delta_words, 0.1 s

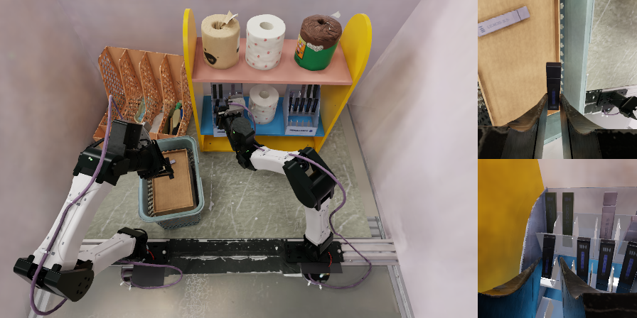R -47 727 649, -36 -11 93, 92 14 37, 19. L -195 706 374, 36 79 50, 87 -48 13, 13. Camera 951, 3 86 51, 100 -3 0

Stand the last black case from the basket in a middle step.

R right 10 up 39 near 41 tipaway 2 ccw 3 tipleft 3 close 1 L right 26 up 8 away 8 tipaway 7 cw 8 tipright 7 close 13
